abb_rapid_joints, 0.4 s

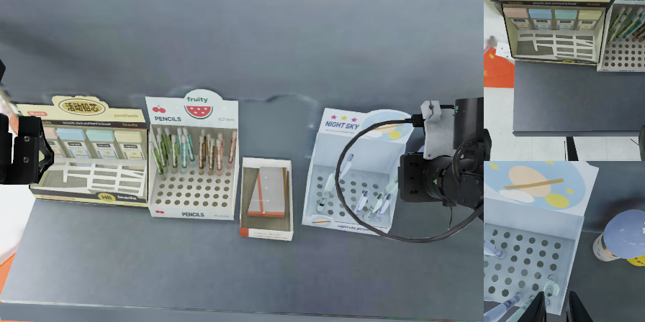R joints -1 77 54 -29 -4 -3, 358 -248 158, 61 6 -79, 5 -100 -3, 18. L joints 12 76 98 -83 7 11, 276 287 324, 49 -2 -87, -1 -100 1, 98. Camera 10 16 706, 56 0 -83, 0 -100 0
T_ROB_R: MoveAbsJ [-1.5,76.9,54.0,-29.3,-4.3,-2.9], vmax, fine, tool0;
T_ROB_R: g_MoveTo 17.5;
T_ROB_L: MoveAbsJ [12.2,76.4,98.1,-83.4,6.9,10.6], vmax, fine, tool0;
T_ROB_L: g_MoveTo 98.2;

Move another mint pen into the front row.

T_ROB_R: MoveAbsJ [-1.5,78.1,54.3,-29.1,-6.5,-4.1], vmax, fine, tool0;
T_ROB_R: g_MoveTo 17.1;
